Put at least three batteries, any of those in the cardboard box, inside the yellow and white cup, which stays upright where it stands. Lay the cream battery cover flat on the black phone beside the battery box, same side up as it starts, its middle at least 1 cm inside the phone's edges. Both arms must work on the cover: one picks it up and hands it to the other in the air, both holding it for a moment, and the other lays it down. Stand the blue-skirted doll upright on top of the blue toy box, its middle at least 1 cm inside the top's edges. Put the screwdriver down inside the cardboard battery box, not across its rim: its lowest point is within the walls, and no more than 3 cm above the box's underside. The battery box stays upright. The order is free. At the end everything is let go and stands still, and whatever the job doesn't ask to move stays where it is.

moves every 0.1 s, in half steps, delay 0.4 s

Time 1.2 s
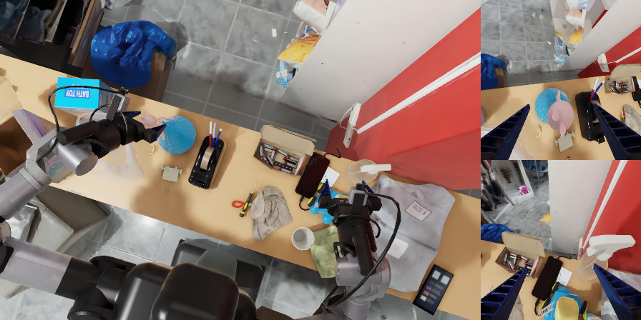C584 R572774263502558582600500497104e571775162 L428779308551571548584469456104e356708224

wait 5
L500500500500500500460
L500500500500500500460
L500500500500500500460
L500500500500500500460
L500500500500500500460
L500500500500500500460
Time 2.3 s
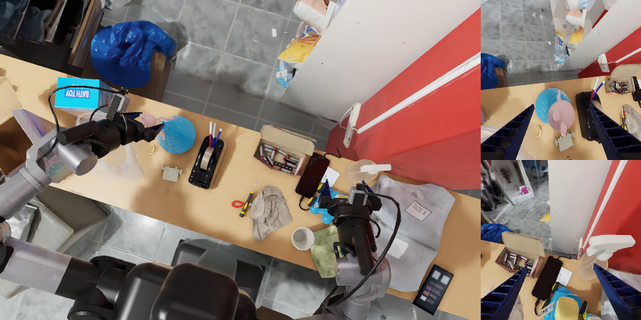C584 R572774263502558582600500497104e571775162 L428779308551571548584469456080e356708224

L500500500500500500464
L500500500500500500464
L500500500500500500464
hold
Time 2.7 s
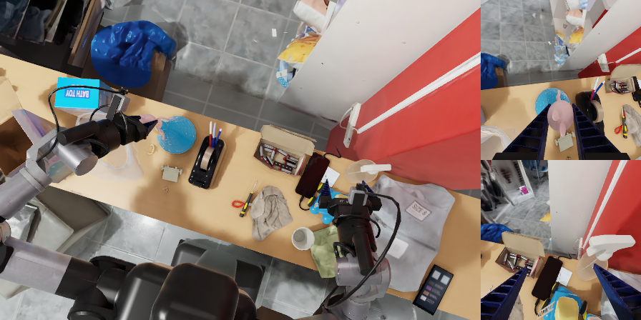C584 R572774263502558582600500497104e571775162 L428779308551571548584469456036e356708224

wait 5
L500482500
L500464500
L497430506502496498490
L497406508504494498490
L491384511504488498490
L483374512504482498490
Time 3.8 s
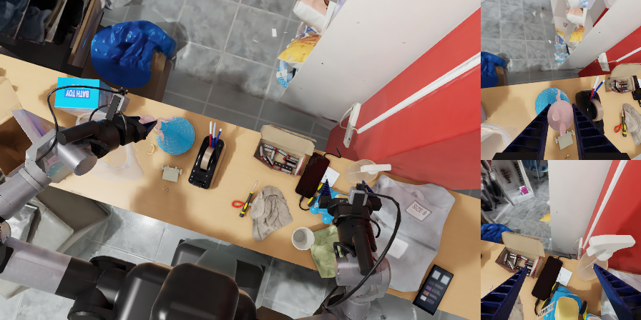C584 R572774263502558582600500497104e571775162 L428778307551572548585469457036e355708224

L478368514506480499490
L477368511504480498490
L464374516504478498490
L450380518504476496490
